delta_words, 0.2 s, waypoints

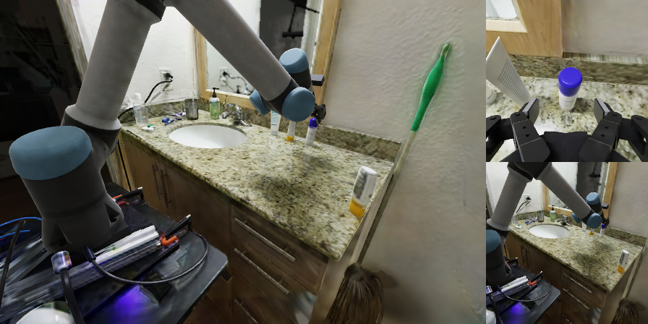R 264 204 792, 43 71 56, 79 0 -61, 68. Camera 328, 1 45 89, 100 -2 0

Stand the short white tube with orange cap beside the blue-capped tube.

R right 8 up 5 near 35 tipaway 0 open 1
